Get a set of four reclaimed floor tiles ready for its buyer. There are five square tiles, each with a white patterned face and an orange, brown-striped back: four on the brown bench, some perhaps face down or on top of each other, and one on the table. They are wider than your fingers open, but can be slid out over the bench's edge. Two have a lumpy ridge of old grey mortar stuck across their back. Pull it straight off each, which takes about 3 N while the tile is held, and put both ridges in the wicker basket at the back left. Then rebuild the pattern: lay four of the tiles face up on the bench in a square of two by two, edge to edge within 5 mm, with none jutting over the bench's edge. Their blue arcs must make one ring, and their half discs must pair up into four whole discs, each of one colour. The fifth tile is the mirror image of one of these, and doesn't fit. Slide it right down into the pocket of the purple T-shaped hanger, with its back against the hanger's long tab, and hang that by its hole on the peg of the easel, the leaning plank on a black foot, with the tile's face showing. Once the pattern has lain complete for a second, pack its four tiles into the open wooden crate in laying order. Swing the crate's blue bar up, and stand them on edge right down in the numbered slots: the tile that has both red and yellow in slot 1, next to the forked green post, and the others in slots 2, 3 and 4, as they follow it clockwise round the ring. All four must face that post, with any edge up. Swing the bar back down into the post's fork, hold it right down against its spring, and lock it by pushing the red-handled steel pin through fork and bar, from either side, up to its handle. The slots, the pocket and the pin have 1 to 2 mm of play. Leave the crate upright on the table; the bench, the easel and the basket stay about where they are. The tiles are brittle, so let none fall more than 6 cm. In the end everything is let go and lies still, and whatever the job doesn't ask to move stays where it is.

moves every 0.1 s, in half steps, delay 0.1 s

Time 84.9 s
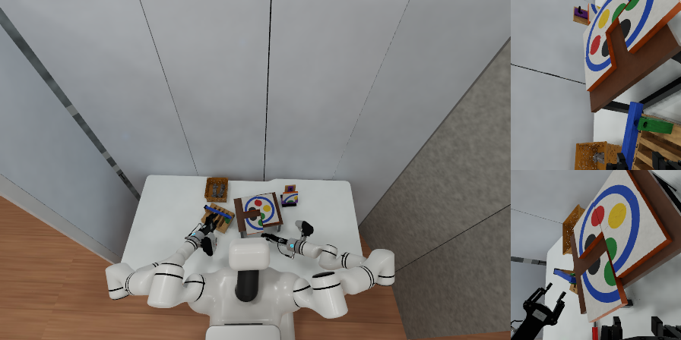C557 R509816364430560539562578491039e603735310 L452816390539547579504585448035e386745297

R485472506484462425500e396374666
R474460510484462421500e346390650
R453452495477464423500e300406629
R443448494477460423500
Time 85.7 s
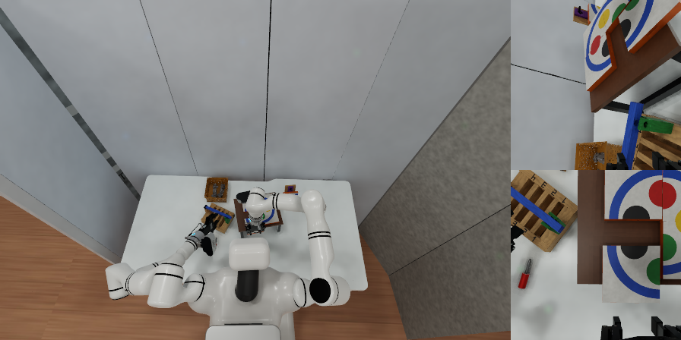C557 R499804364499600500598501519039e548704350 L452816390539547579504585448035e386745297

hold
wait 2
R499526497
R499552496
R499556496
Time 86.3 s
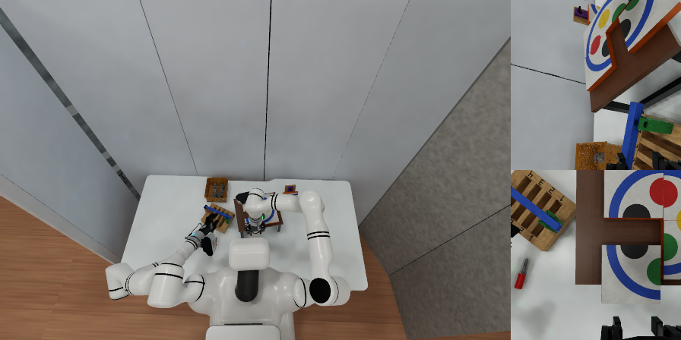C557 R499807364500600500598500519039e547705350 L452816390539547579504585448035e386745297

R498544499
R497522510
R497508516
R498502525
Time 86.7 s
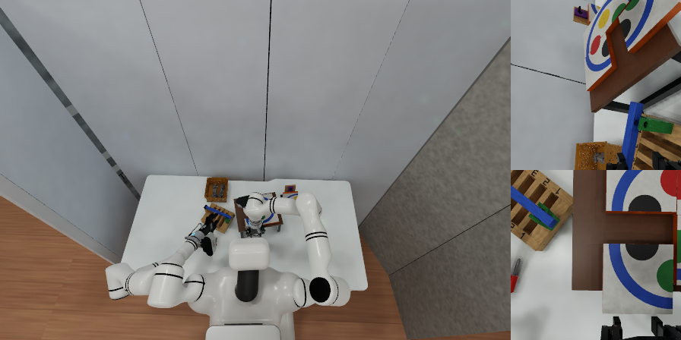C557 R499814366500600500598500520039e545711350 L452816390539547579504585448035e386745297

R498500525e498520499
R501500523e500520500
R503502511
R501502509
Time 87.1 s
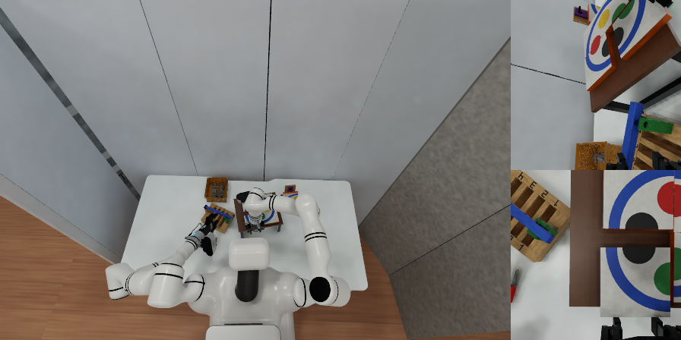C557 R499814370500600500598500519039e544713350 L452816390539547579504585448035e386745297

R498502512
R499500515
R499500515
R499500515
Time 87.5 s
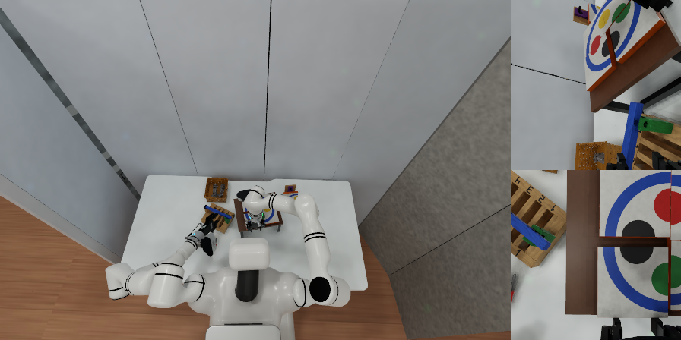C557 R500815373500600500598500519039e544714350 L452816390539547579504585448035e386745297

R499500510
R497500503
hold
hold
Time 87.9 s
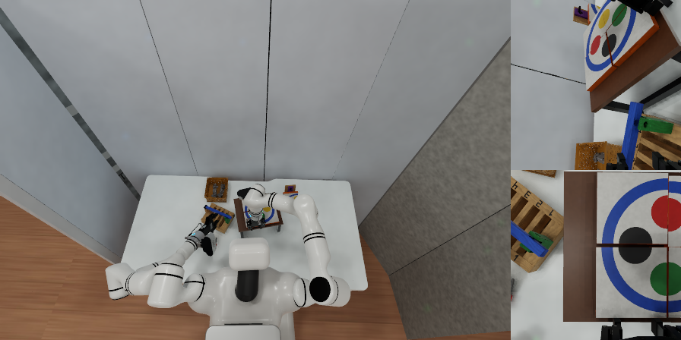C557 R500815374500600500598500519039e543714350 L452816390539547579504585448035e386745297

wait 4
R499498502
R499498504
hold
hold
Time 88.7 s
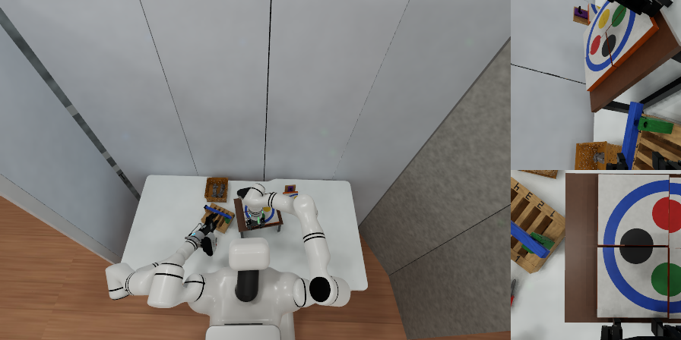C557 R499815375500600500598500519039e543714350 L452816390539547579504585448035e386745298

R502486494 L511510518
R502470488 L522522537
R499452510512500502500 L531518546499500497500
R495442534524500504500 L533514547497500495500
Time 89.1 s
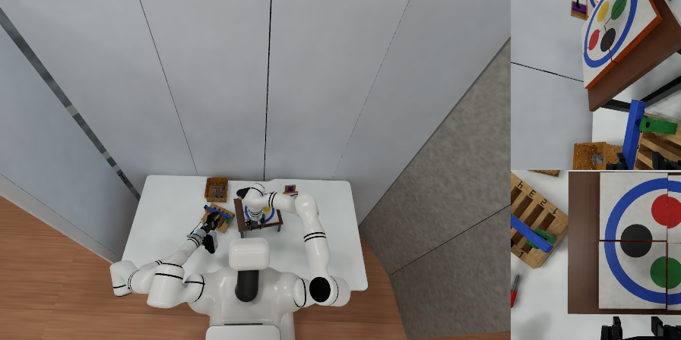C557 R499811373500600500598500519039e544712350 L453820394539548579504585447035e388747301

R487448580548500509500 L515480532489486475490
R481460610563500512500 L499450516481474456490e484482497
R478466619570496512500 L479440512476470450493e473472487
R475466616572494511500 L467448512474470451500
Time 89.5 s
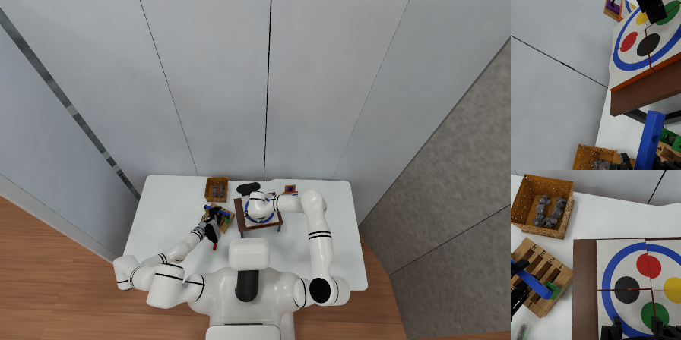C557 R496802390494594535599501516039e548704350 L456814400539547579529576441027e388747305

R483478566542492505500 L460454514474472451500
R487496513511492499500e513536504 L456458519476472452500
Re520540504 L451466520476470452500
R507508498 L449472521476470452500
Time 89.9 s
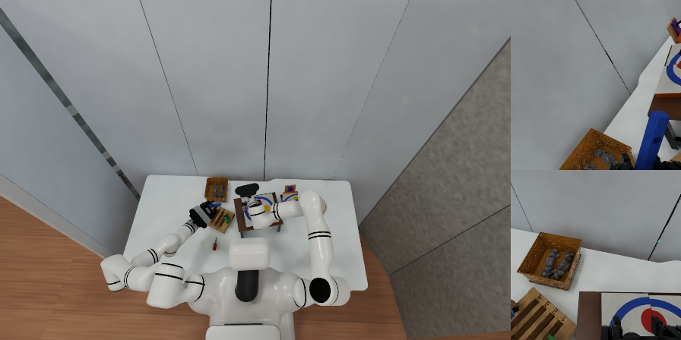C557 R492798401489582557598500520039e548705350 L448805403540547579565546440026e384740303

R507506498 L444480524476472452500
L441488525476470452500
Re512520502 L449496521479474460500
Re513524500 L458500518481480467500
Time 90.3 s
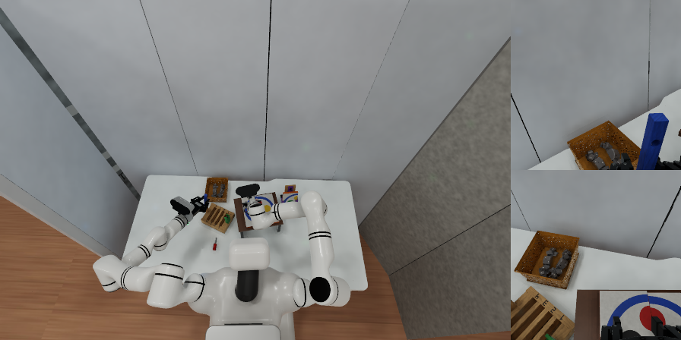C557 R493798401489582556598500519039e549708351 L438801408539547579587509451026e381736302

R505504497 L461504517486484472500
L464504520490486478500
L476494496494492487508
L487482475499500497508
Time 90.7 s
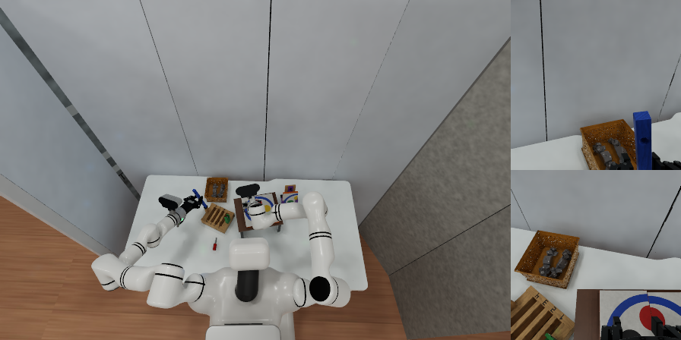C557 R493799401490582556598500519039e550710351 L430802411539547579592488462027e380735302

L482478465499500502505
L481482462
Re506514500 L486488479
Re504512499 L490498492
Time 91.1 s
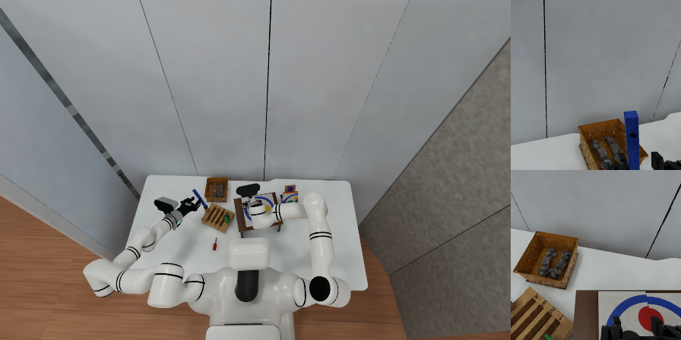C557 R494798401490582556598500519039e551711351 L428798405539547579591488462033e378731297

hold
hold
hold
hold
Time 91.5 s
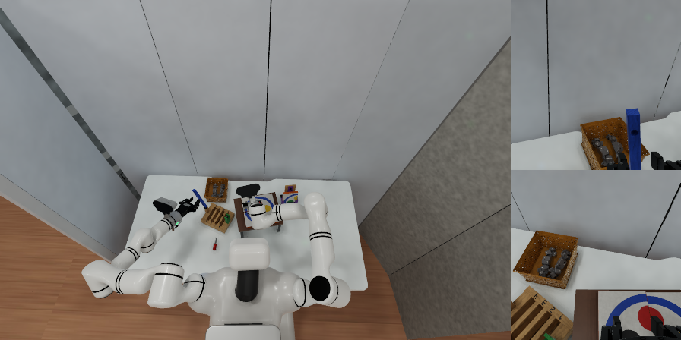C557 R494799401490582556598500518039e551712351 L427798405539547579592488462033e378729298

R492514531 L501502496477478507500
R488530561 L501504490451456514500
R488540576 L528494478446470510500
R487544572 L550496468448484498500
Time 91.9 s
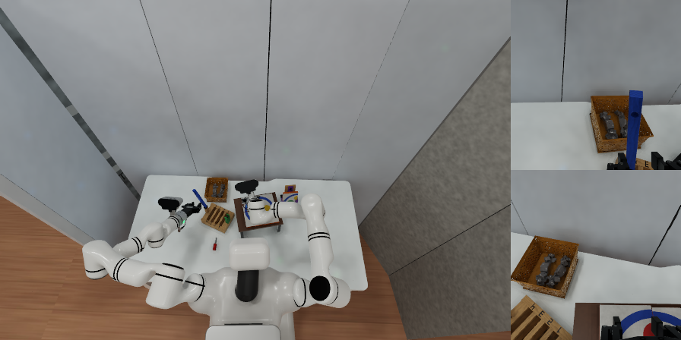C557 R492802409490582557598499519039e548715350 L429802400524567570597483483033e377716310

R487544559 L584508449461508472500
R489544547 L603512443476528457500
R491542520 L598526431480522445500
R495538503 L605520435482512438500
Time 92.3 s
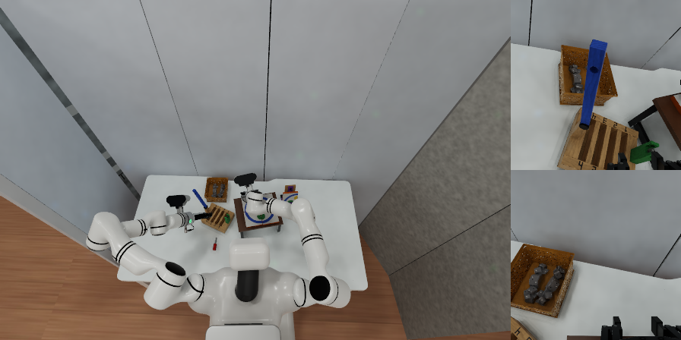C557 R490810421490582557598499519039e542722349 L445805388543577547590459484033e383703324

R501526485 L614522428479500428500
R505510478 L610528420475488422500e501624484
R506502468 L610530420478476419500
R512500464e531506502 L609528424482466419500
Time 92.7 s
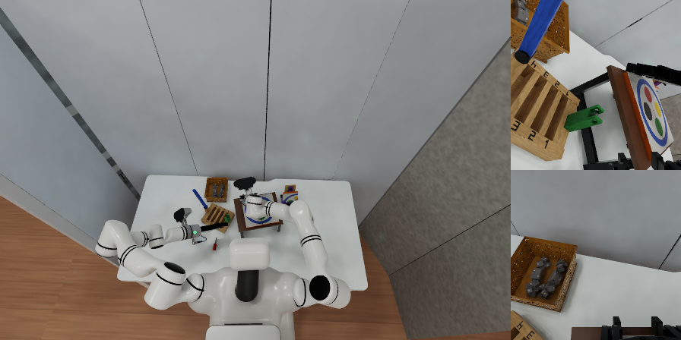C557 R489814418489582556598500519039e542724349 L466809375575552541559419494033e384721321

R517502459e535510501 L596526430494452429500e551696350
R522504459 L584522437505444439500e596684321
R518504476 L568524440511436447500
R511502493 L563520447517434455500
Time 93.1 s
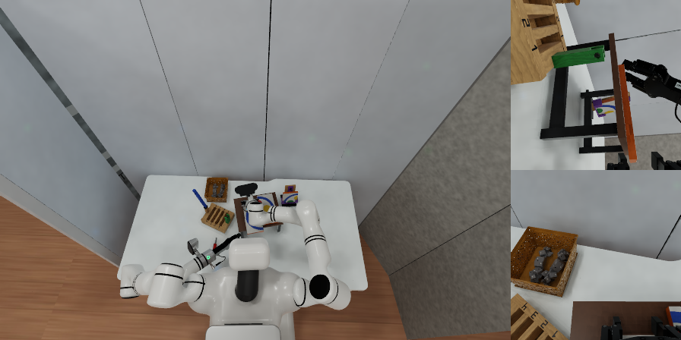C557 R491814410489582556598500519039e547725349 L482815363573515567517402504033e396755297

R506500500 L545500472510460470500
R506500502 L533488490502486486500
R506500502 L506494502
R506500502
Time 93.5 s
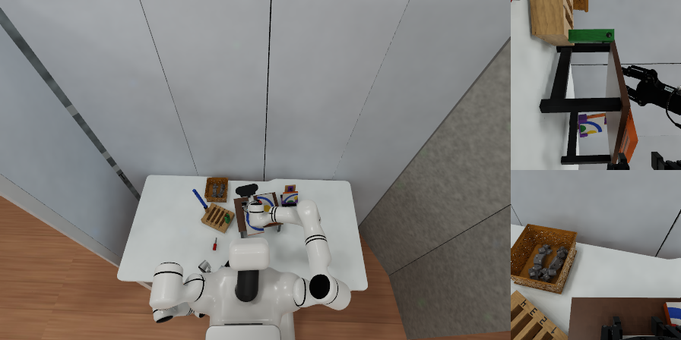C557 R492814410489582556598500519039e547725349 L488816358557500582500400500033e418768283

R504500501
hold
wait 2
L504496520
L507494536
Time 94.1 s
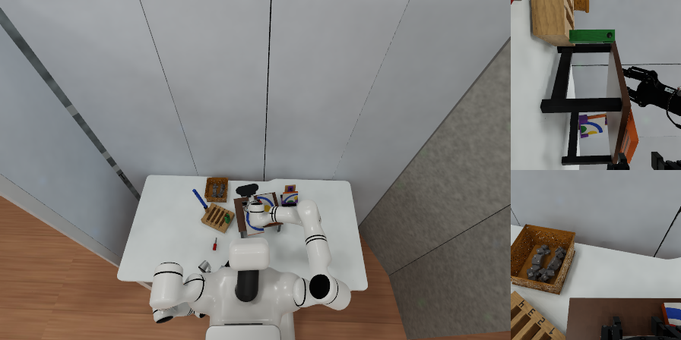C557 R492814410490582556598500519039e548725349 L489816359556501583500400501033e418768283

L509490537
L510494528
L510496522
L511498518
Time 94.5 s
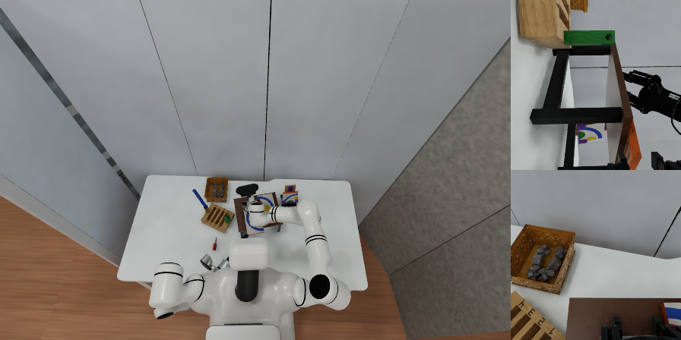C557 R492814410490582556598500519039e548725349 L490815365556501583500400501033e418769286

L511498512
L509498511
L509500511
L511498512
